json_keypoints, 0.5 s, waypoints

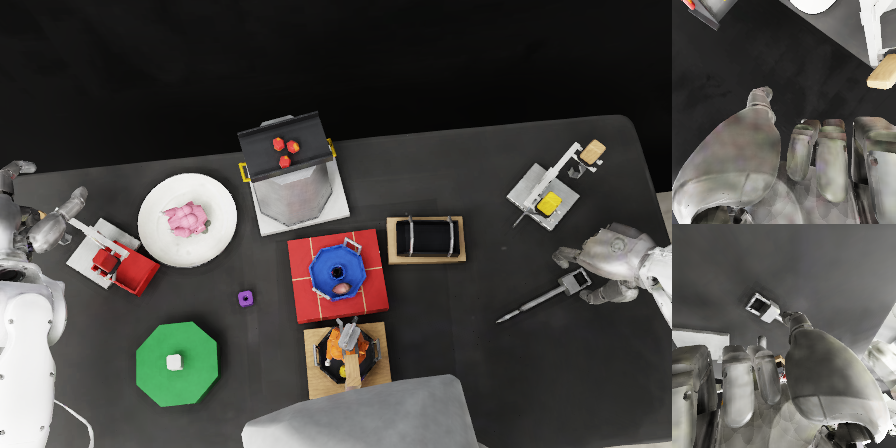R 362 -416 55, -3 4 -100, -96 -29 1, 44, tips -46 -68 200, -43 -121 199, -19 -77 100, 0 -79 94, 19 -84 81. L 580 370 233, 64 -46 -62, 57 82 -2, 74, tips -54 58 200, -53 144 200, -17 76 101, 2 78 95, 21 81 85. Camera 181 25 1073, 32 -5 -95, -16 -99 0
{"right": {"points": [364.9, -421.6, 174.4, 392.6, -406.8, 54.2, 331.0, -425.6, 55.0], "thumb": [-45.6, -68.1, 200.3], "index": [-42.7, -120.8, 199.2], "middle": [-19.2, -76.5, 99.6], "ring": [-0.4, -78.7, 93.8], "little": [19.1, -84.0, 81.3]}, "left": {"points": [504.0, 424.8, 307.7, 607.4, 408.3, 232.4, 553.5, 330.8, 234.6], "thumb": [-54.0, 57.8, 200.0], "index": [-53.2, 144.2, 200.0], "middle": [-16.6, 76.2, 101.4], "ring": [1.8, 78.0, 94.5], "little": [21.4, 81.1, 85.0]}}

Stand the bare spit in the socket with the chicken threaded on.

{"right": {"points": [362.1, -422.8, 139.4, 391.8, -409.0, 19.3, 328.1, -428.6, 19.8], "thumb": [-45.3, -68.8, 200.2], "index": [-42.6, -120.7, 199.2]}, "left": {"points": [504.1, 424.4, 307.9, 608.1, 409.0, 232.5, 553.0, 329.5, 234.7], "thumb": [-53.7, 58.5, 200.1], "index": [-52.9, 143.7, 200.1], "ring": [1.8, 77.9, 94.6]}}
